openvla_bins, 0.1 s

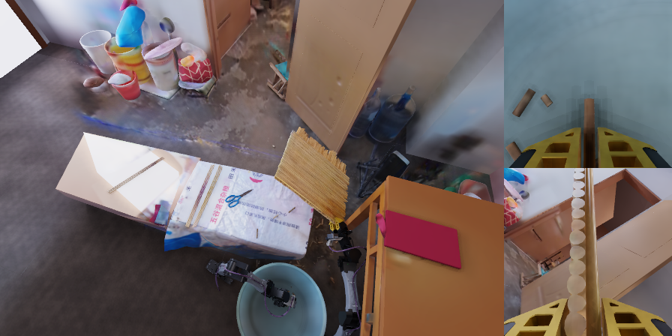R 440 277 1304, -38 -92 12, 52 -32 -79, 17. L 222 834 1529, 58 61 54, -37 79 -50, 7. Camera 1772, 0 -53 -85

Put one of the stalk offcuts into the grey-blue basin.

128 128 128 128 128 128 0 128 128 128 129 128 128 72
